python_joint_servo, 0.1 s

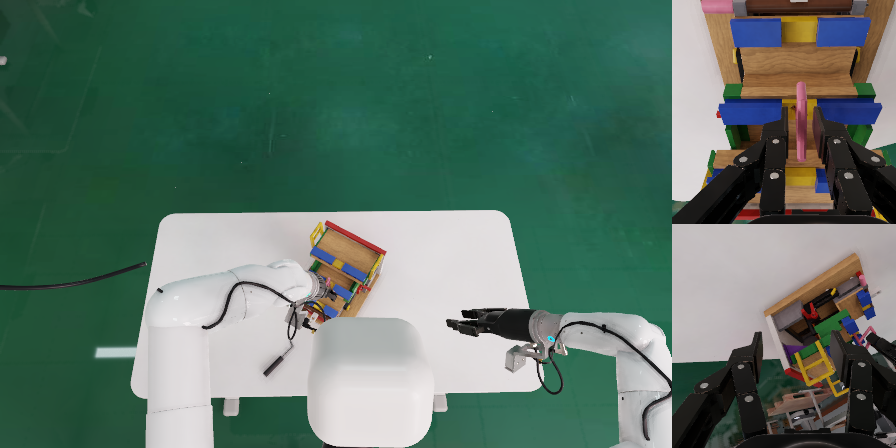R joints -68 20 100 65 -59 -76 -128, 428 -301 258, 30 50 -81, -53 79 30, 53. L joints 54 -80 -59 -74 89 46 52, 532 40 158, 32 -17 -93, 48 88 0, 20. Camera 75 8 1393, 47 1 -88, 4 -100 1
right.servo_j([-1.180, 0.352, 1.737, 1.134, -1.036, -1.333, -2.234])
right.gripper.move(0.053)
left.servo_j([0.935, -1.394, -1.027, -1.285, 1.551, 0.812, 0.903])
left.gripper.move(0.020)

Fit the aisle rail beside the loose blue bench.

left.servo_j([0.883, -1.370, -1.034, -1.345, 1.544, 0.832, 0.879])
